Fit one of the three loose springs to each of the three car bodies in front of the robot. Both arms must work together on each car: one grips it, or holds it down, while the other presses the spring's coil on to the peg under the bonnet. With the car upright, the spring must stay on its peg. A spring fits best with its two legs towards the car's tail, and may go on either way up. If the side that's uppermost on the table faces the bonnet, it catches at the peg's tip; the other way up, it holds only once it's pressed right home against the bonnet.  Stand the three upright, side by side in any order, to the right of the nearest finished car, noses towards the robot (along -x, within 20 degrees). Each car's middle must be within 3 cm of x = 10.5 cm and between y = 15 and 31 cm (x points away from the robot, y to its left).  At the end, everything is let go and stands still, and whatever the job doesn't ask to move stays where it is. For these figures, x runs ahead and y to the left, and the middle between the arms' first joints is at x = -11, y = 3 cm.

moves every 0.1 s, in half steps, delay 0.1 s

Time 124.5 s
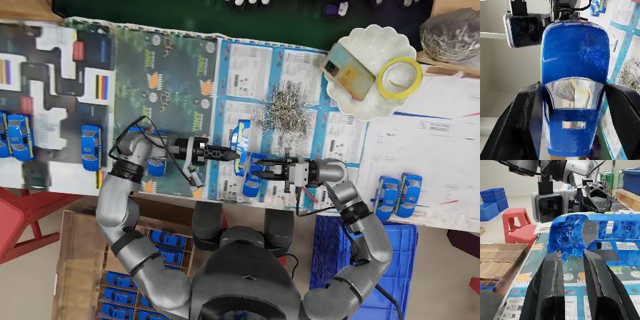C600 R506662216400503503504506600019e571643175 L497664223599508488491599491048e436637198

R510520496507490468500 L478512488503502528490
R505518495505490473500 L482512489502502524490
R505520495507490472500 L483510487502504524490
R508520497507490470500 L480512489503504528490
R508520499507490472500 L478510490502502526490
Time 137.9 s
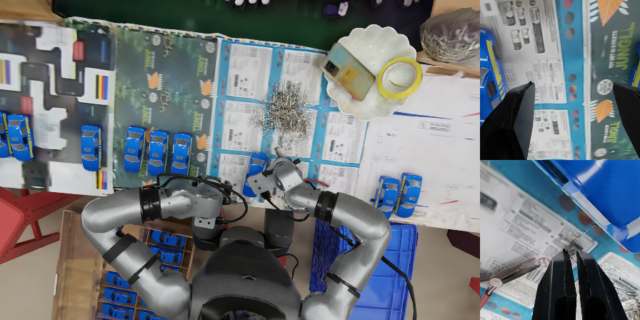C600 R525699210500600498449502586005e561631194 L482685203500600498402500520061e437626202

R498468502 L506500499
R497460507503500504496 L506498499
R495458509 L506498499
R495458509 L506498499
R493468507 L506498499e510490508
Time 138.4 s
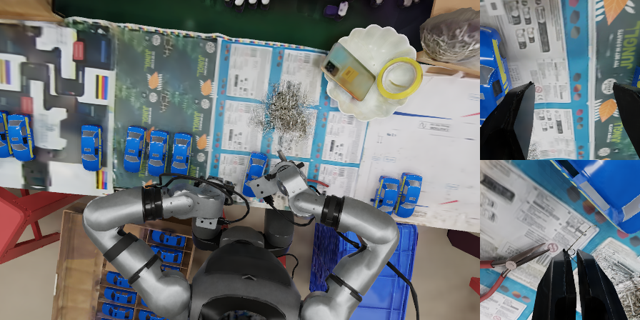C600 R526693210500600498449502586005e564628193 L483685202501600499402501520061e438626203

R497470509499506516496 L514498500e517492513
R502468510493512532496 L521498494
R502470512492514538496 L529498489
R490472512494508538496 L528496495
R490476514498508533496 L528494497
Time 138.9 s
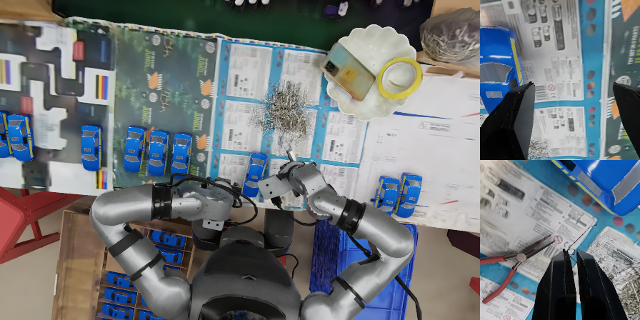C600 R528688210483598492456500590005e570626188 L489685202501600499402501522061e443626206

R494476513497508531496 L528494499
R496476513497508529496 L529494501
R498476514497510529496 L531494501e536492518
R496480513500508522496 L522494500e529486513
R496480515500508522496 L520496499
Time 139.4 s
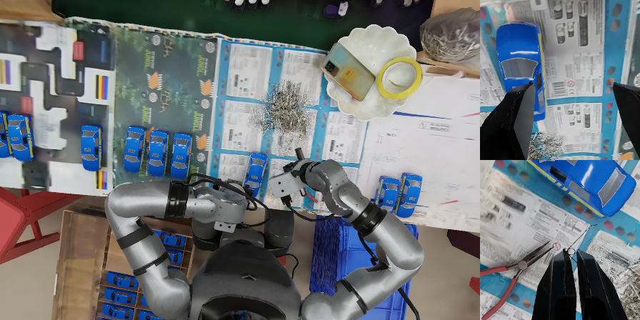C600 R528686210464593488462497592005e574626183 L495683202500600500402500522061e450627209

R496480513500508522496 L521500494
R502480514498510525496 L526498498
R500480514500508522496 L523496502
R500478514499508520496 L521494503e526486508
R500478512499508518496 L521494503e526484508
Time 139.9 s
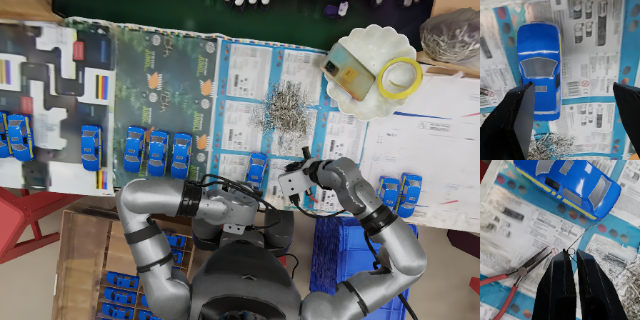C600 R528684211451586488467495594005e576627180 L500683200500600499402500522061e455626211

R500480512499508518496e504512487 L516498499
R500482512499506518496e504514489 L516502497
R499480516501506518496 L516500501
R497480517502506514496 L513498504
R496482515500506514496 L511498504
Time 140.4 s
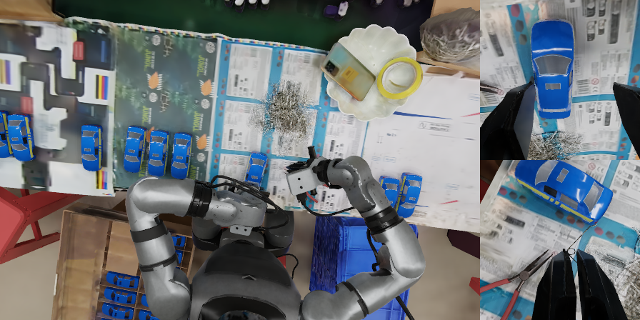C600 R529682211441580487472495596005e577628178 L503683200500600499402500521061e460624212

R498482513500506514496 L513500502e517486503
R500482512501506516496 L513500502e519486503
R498482511501506516496 L511502502
R500482512500506514496 L508504501
R500482512500506514496 L513502502
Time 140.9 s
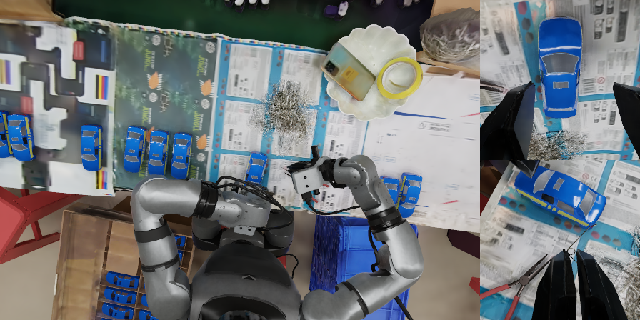C600 R530681211434574487475495597005e577630177 L506683200500600499402500521061e463623213

R498484513500506514496 L511502502
R498482513500506514496 L509504503
R498482511500506514496 L507506503
R500482510500506514496 L506508501
R498484511500506514496 L504510501
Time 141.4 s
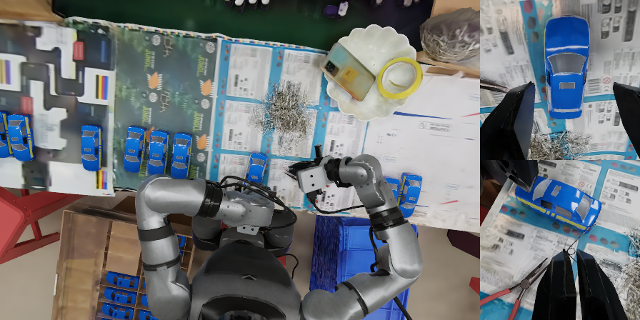C600 R530680211428569487478496597005e577631176 L507684199499600499402500521061e464624213

R498484513500506514496 L504510501
R498486513502504510496 L505506503
R498486513503504506496 L505502505
R498488511505504503496 L503500504
R498488511505504503496 L503500504
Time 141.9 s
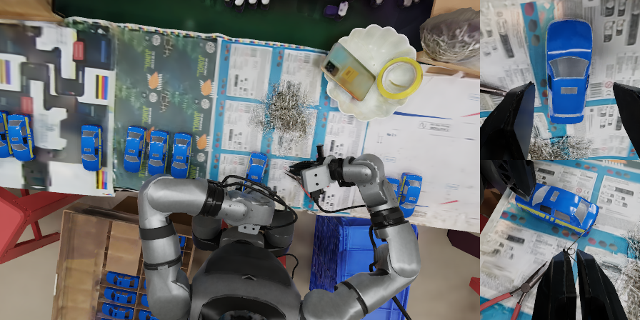C600 R530679211425565487479496598005e577632176 L507685199499600499402499521061e465624213

R500488510
R499492508
R501494506
R499496504
R500498502
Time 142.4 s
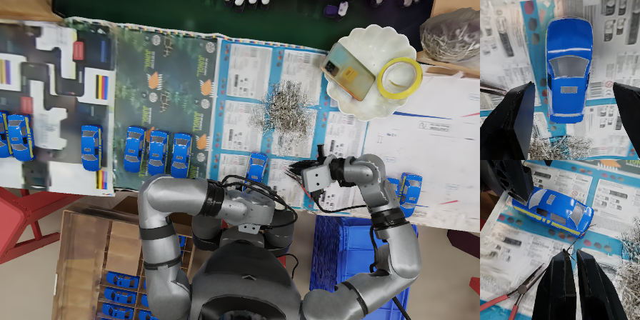C600 R530678213424564489481494598005e577631176 L508685200499600499402500520061e465625213

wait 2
L502512498
L502524498500502500500
L500532498
L498534498
L498536500
L498536500
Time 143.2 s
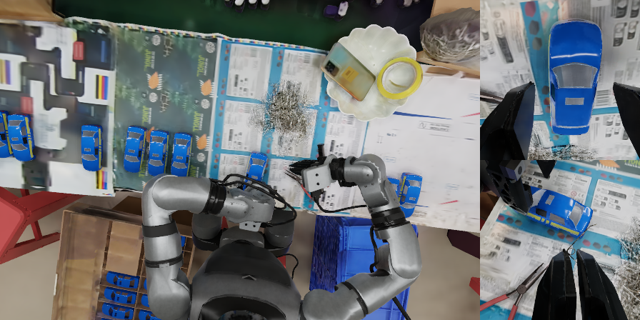C600 R530678213424564489481494598005e577631176 L508691199500600499402500520061e466628212

L496524501
L496524501
L498528500
L498526498
L496514499
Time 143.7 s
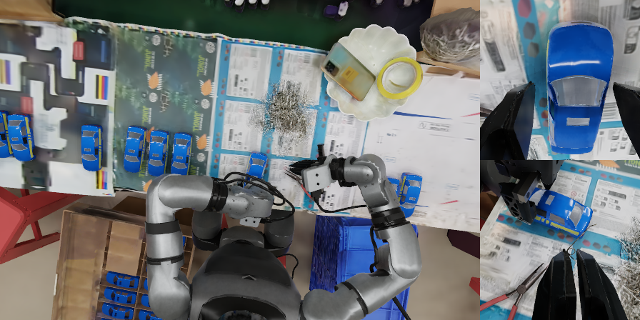C600 R530678213424564489481494598005e577631176 L508697199500600499402500520061e467631212

L496504499
L496502499
L496502499
L496502499498502502460
L498502498498502502460
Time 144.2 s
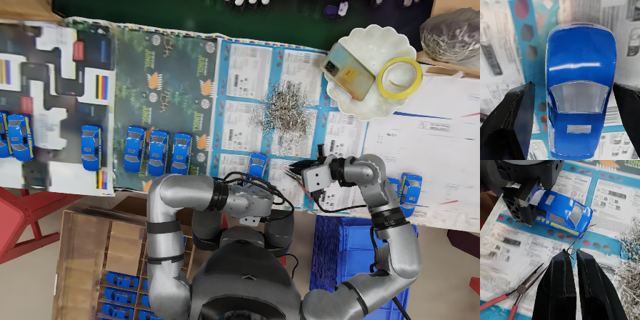C600 R530678213424564489481494598005e577631176 L508697199500600499402500520048e467632212

L498500500500500502460
L498500500500500500460
L498500500500500500460
R498500500498500502496 L500488498
R498498500 L498476498
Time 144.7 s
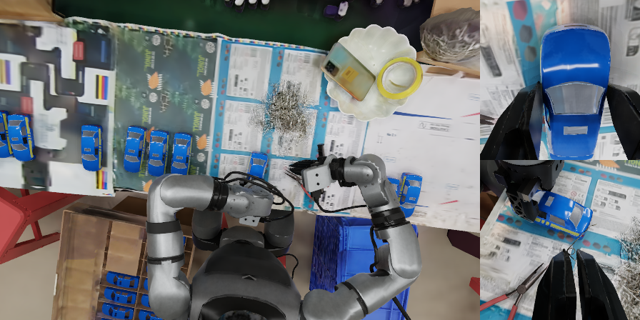C600 R530678213424564490482494598005e577631176 L508697199500600499402500521048e467631212

R496498501499500504496 L500466500
R494498499 L504462497
R494498499 L504472499
R496498499497500505496 L502472500497498496490
R493498497497502507496 L503468504499498492490
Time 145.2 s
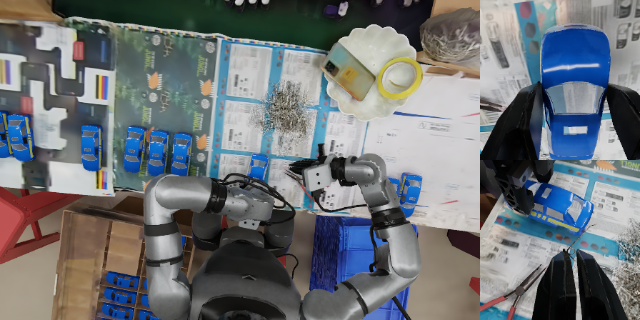C600 R530677213423563490482494598005e577632176 L508692199500600499402500521048e466628212

R494498499497502507496 L503462504498498490490
R494498499497502507496 L505460503498500490490
R494498499497502507496 L504460501496500490490
R494498499497502507496 L504462501496500490490e477492498
R489494498496502511496 L501468508494500477490e452498492
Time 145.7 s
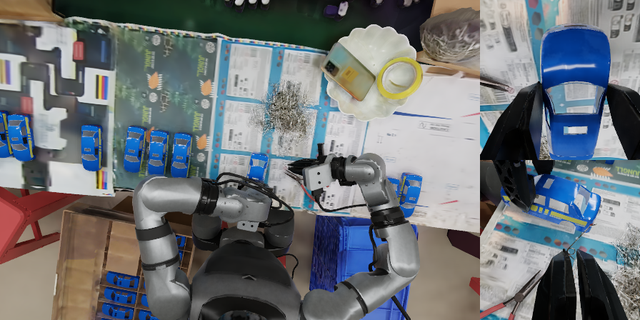C600 R529676214420560490484494599005e576632176 L508685201506600498402506519048e460625212

R486492498494504515496 L503472516494498463490
R482488499493506519496 L502472522492498455490
R482488501494508521496 L508472521494500452490
R482486501492508524496 L508470521494500452490
R482486501492508524496 L508472521494500452490
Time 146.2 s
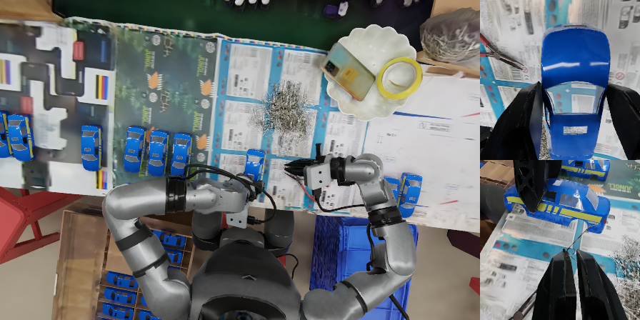C600 R526674214413548492489497599005e576635175 L506680205534594491407535513048e446624208

R482486501494506523496 L504472526494500452490
R482486501494506521496 L504472524491500451490
R482486501494506521496 L502470526491498451490
R482486501492508522496 L500470526492498453490
R482486499492508524496 L501468528494496452490
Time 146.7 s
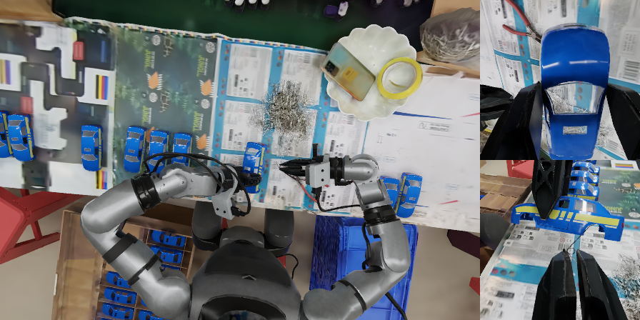C600 R522671215406533495495500600005e575638175 L506676209564576487424565508048e437625202

R482486499494506521496 L501468528494496452490
R482486501494506521496 L499468529492496453490
R482486501494506521496 L497468529492496455490e492526489
R488490500494504515496 L496476521497496468490e494520491
R490492500496504515496 L499474520499498470490
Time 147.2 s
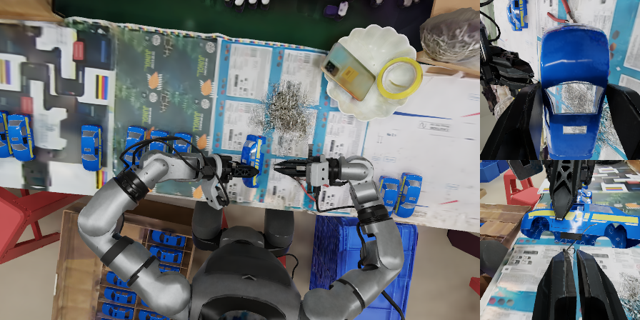C600 R519668215402519499500504600005e574641174 L506672214584552485448585500048e434628199

R490492500494504515496 L502470522498498468490
R487492498494504515496 L498476523495496470490
R487492498494504513496 L497476519495496470490
R487492498496504513496 L497476519495496472490
R485492496496502513496 L497478519495496472490
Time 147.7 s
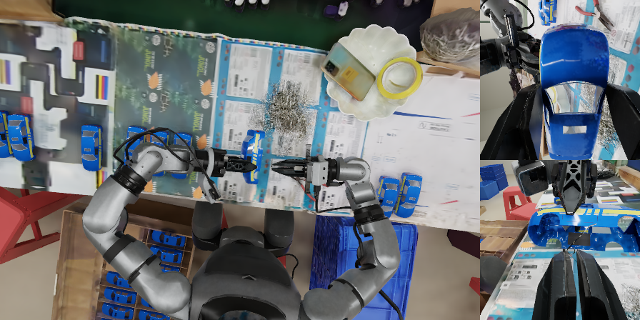C600 R517666216401510502503507600005e573643173 L506668217593533485466594496048e435632199

R487492496496502511496 L499480516496496476490
R481488497496502513496 L497476521495496468490
R475482498494504515496 L496470525493496461490
R477486498496502511496 L494476523494496466490
R481490497497500507496 L493482517498496478490
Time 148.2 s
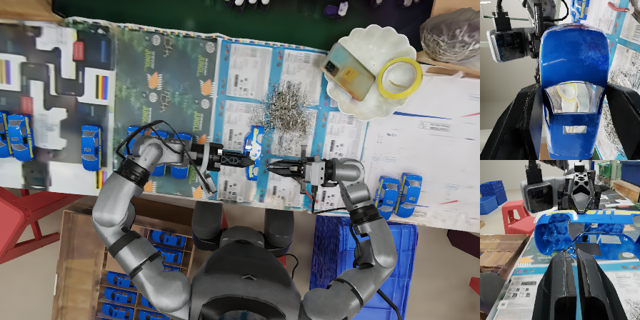C600 R514663216400502505505509599005e572644173 L506665220598511485488599491048e438635200

R485494496 L494486513500496486490
R485494496 L498486511498496488490
R487494496 L498486511498498488490
R487494496 L497486509498498486490
R489496494 L499490506498498490490
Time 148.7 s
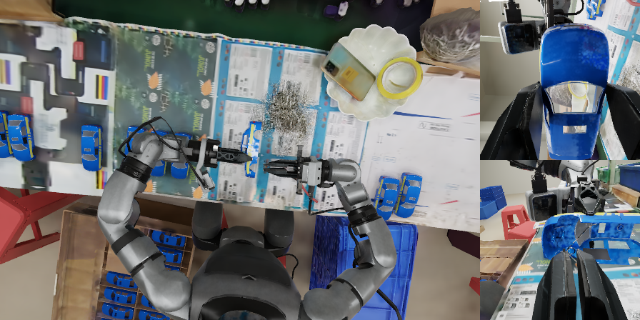C600 R512662216400501505505509599005e572644173 L505664222599503486495599489048e439637201

R493498495 L499490506499498494490
R495502495 L499492506
R497502494 L501492504
R497502494 L501490504
R497502494 L501490504
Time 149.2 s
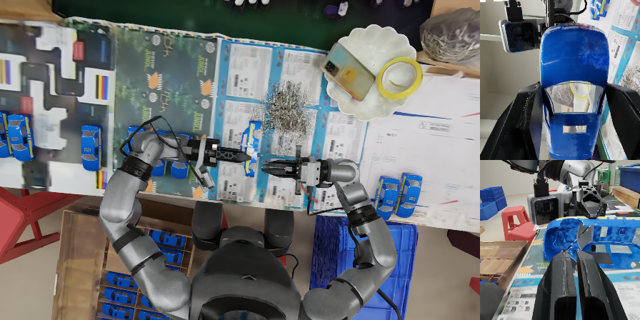C600 R511661216400500505505509599005e572644173 L505664222599502487497599489048e440637201

R497504496 L501492504
R497504496 L500494502
L500496502
hold
hold
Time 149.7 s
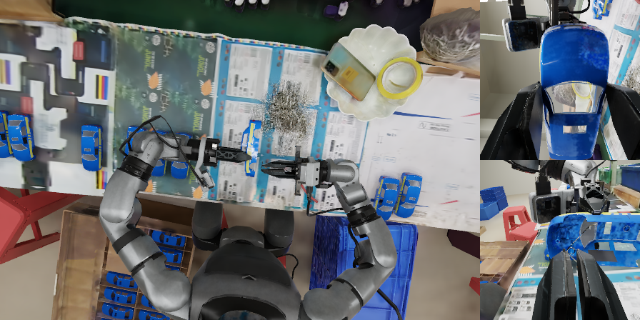C600 R511662216400501505505510599005e572644173 L505663223599501487498599489048e440637201

hold
R498502498496500503496
R493504497495500505496
R493504497493500505496
R496502499495500505496
R496500501
R492500501
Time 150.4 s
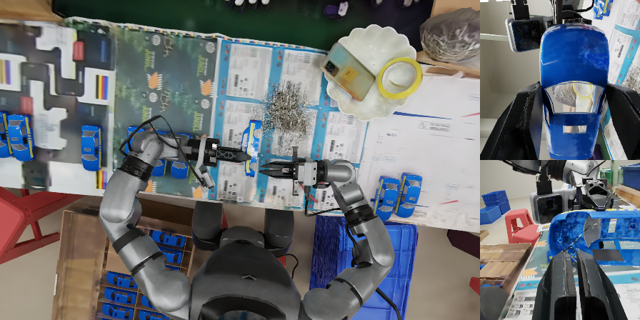C600 R510662215400498504504513599005e571645173 L505663223599501487498599489048e440637201

R494500503
R496498503
R498498502
R496498503
R496498503
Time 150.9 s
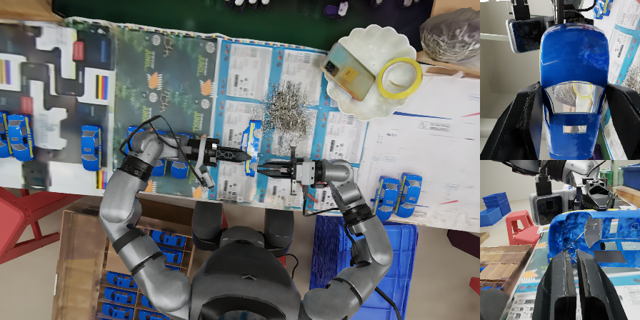C600 R509662215400498505504513599005e571645173 L505663223599501487498599489048e440637201

R494498501
R492498501
R490498502
R490498502
R490498502
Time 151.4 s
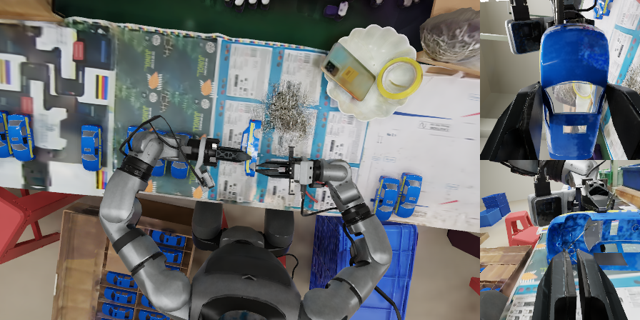C600 R508663216400498505505514599005e570646174 L505663223599501487498599489048e440637201

R488498500
R488496500
R486496498
R484496499
R490498500
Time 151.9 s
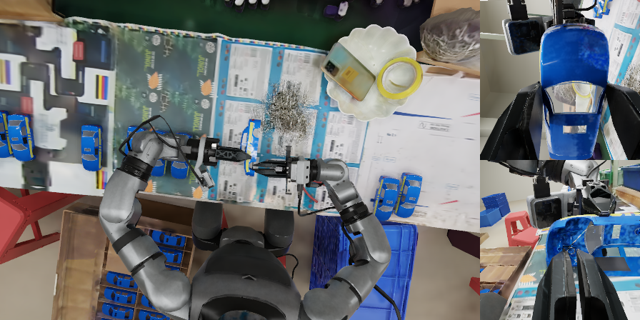C600 R506662216400498505504513599005e570646174 L505663223599501488498599489048e440637201

R490498500
R488498500
R490500500
R490500502
R490500502
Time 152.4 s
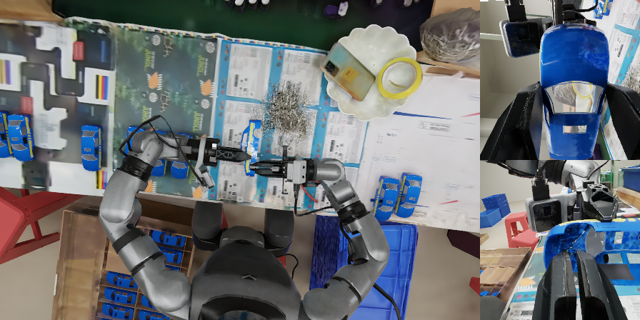C600 R504662216400497505504513599005e569646175 L505663223599501487498599489048e440637201

R492500501
R492500499
R490500500
R490500500
R492500501
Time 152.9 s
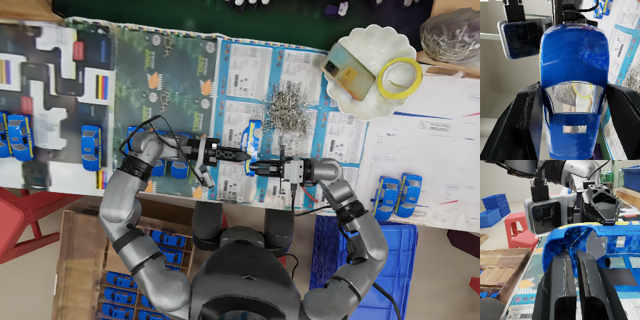C600 R502662216400497505504513599005e569647175 L505663223599501487498599489048e440637201

R494500501
R494500501
R500500500
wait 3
R500500500500500500514
R500500500500500500509
R500500500500500500506
hold
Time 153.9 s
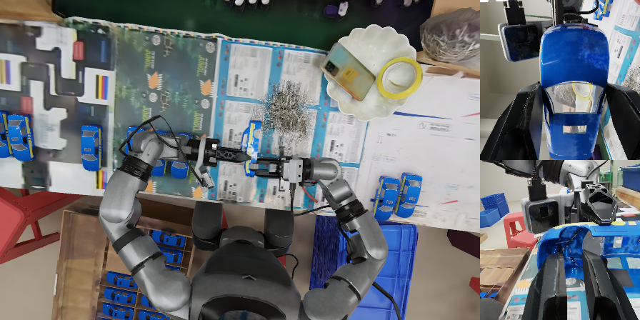C600 R502662217400498505505513599013e569647175 L505663222599501487498599488048e440637201

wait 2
R502500498 L498500500
R506500499
R508500499 L494500501
R508500501 L488500502
R509500503 L486502502
R509500505 L484504503
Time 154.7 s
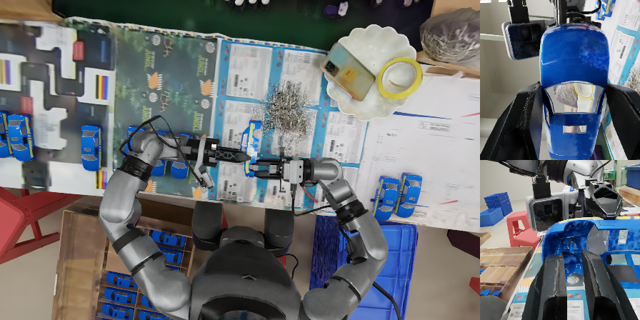C600 R503662215400498503503514599013e569646175 L504662222599499487499599489048e440637201

R509498505 L482504503
R509498507 L484504503
R509498507 L484504503
R507496507 L484504503
R507498507 L482504503
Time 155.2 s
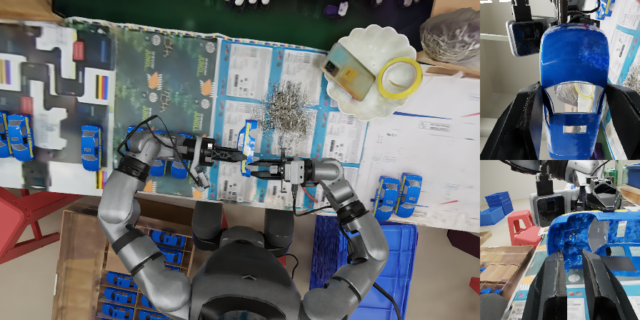C600 R503663215400498502502513599013e569646175 L502662223599499487499599489048e439637201

R507498507 L482504503
R507498507 L484504503
R507496507 L484506503
R507498507 L484506501
R505498503 L486506500
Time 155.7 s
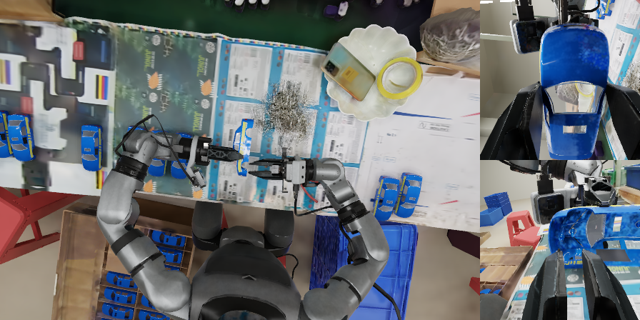C600 R504662216400498504503513599013e569646175 L500662223599499487500599489048e439636201

L490506500
L494506501
L494506501
L494506501
L494506499
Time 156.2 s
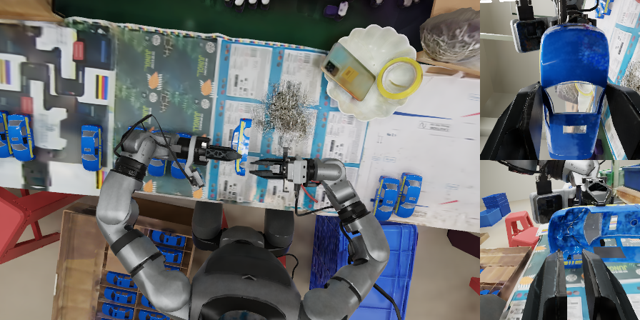C600 R504662216400498504504513599013e569646175 L500662223599500487499599489048e439636201

L496504499
L496502501
hold
hold
hold
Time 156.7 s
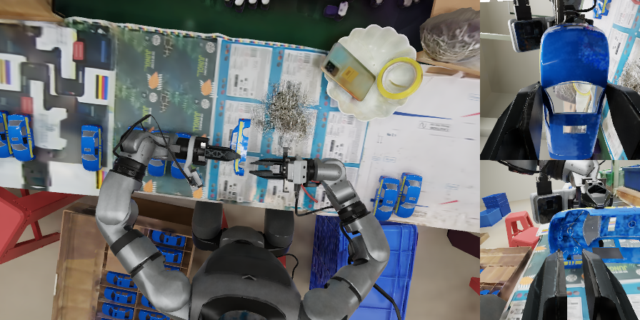C600 R504662216400498504504513599013e570646175 L499662223599500487498599489048e438636200

hold
R502500502500500498527 L495504497503500508490
R504498501499500496527 L491508495505500515490
R508494499499500494516 L488512490505500528490
R510490498501498492500 L488514488506502534490
